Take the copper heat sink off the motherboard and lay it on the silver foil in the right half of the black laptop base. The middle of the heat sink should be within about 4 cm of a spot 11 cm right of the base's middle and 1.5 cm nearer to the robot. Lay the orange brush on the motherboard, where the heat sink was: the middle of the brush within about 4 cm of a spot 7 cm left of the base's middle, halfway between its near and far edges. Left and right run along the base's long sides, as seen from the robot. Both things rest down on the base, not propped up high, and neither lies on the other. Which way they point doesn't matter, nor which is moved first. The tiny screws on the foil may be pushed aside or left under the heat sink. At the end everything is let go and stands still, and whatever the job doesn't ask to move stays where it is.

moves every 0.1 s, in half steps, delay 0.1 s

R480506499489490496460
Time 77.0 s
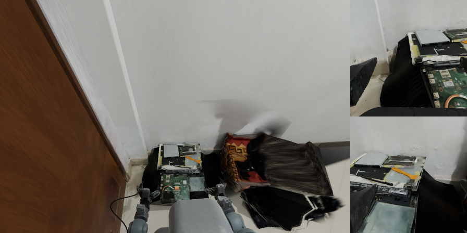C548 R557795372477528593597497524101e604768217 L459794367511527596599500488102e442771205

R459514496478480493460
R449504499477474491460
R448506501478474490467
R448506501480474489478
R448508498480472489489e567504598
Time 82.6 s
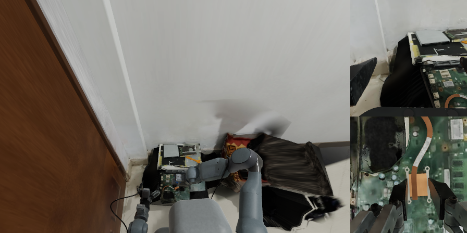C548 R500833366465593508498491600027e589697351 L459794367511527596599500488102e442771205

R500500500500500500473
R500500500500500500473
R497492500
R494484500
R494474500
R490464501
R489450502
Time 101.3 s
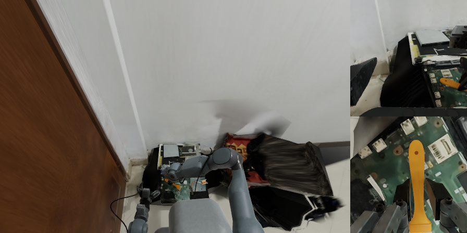C548 R489832376487598516549492587021e566697353 L459794367511527596599500488102e442771205

R502502499500502500514
R499500498500500500511
hold
hold
hold
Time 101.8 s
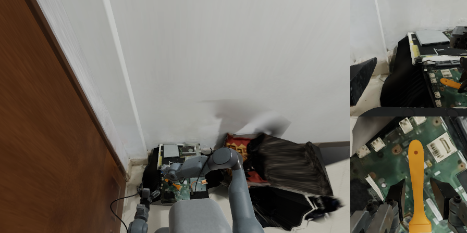C548 R490832377487598516550492586033e567697353 L459794367511527596599500488102e442771205

hold
R500478500
R502456499
R511430498
R523418493
R526420490
R526428488
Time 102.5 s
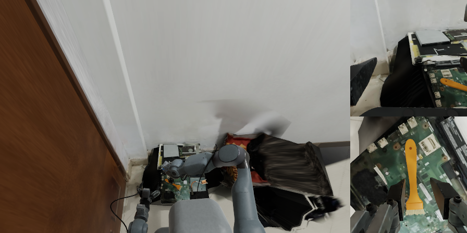C548 R493816376487598516550492586034e572687351 L459794367511527596599500488102e442771205

R516460491
R505488496
R500502494
hold
hold
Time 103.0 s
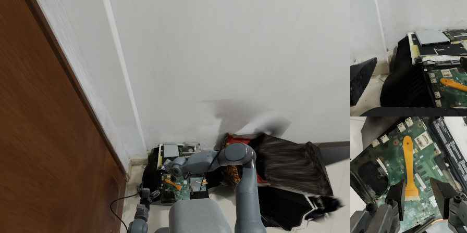C548 R495811375487598516550492586034e576681350 L459794367511527596599500488102e442771205

hold
hold
hold
hold
hold
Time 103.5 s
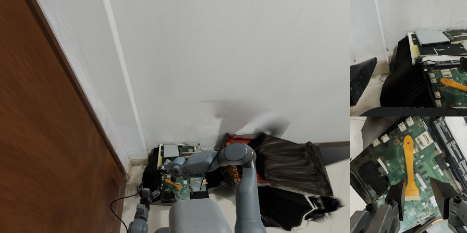C548 R495811375487598516550492586034e576681350 L459794367511527596599500488102e442771205

hold
hold
hold
hold
hold
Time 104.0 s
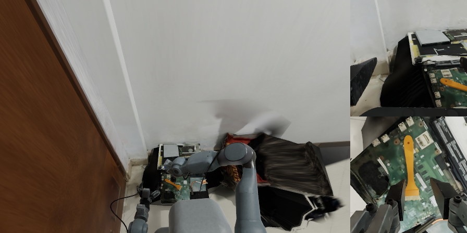C548 R495811375487598516550492586034e576681350 L459794367511527596599500488102e442771205

done
